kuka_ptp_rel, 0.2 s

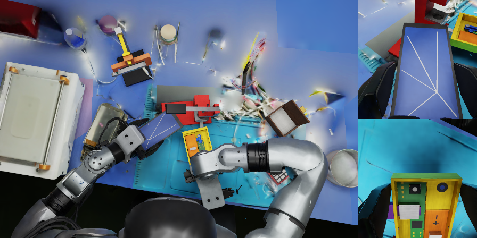R joints -82 -44 89 -27 -21 -15 78, 133 -64 59, -14 -9 -99, -26 97 -5, 68. L joints -6 60 -26 -26 -39 15 -15, 233 74 69, 51 -72 -48, -80 -59 3, 63. Camera 159 8 873, 14 0 -99, 4 -100 1

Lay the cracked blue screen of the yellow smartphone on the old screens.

R: PTP_REL {A1 -2.24, A2 -1.05, A3 2.80, A4 -1.97, A5 2.02, A6 6.05, A7 -2.45}
R: GRIP(51.9)
L: PTP_REL {A1 3.02, A2 1.07, A3 2.87, A4 -2.80, A5 -2.99, A6 1.49, A7 4.69}
L: GRIP(46.7)
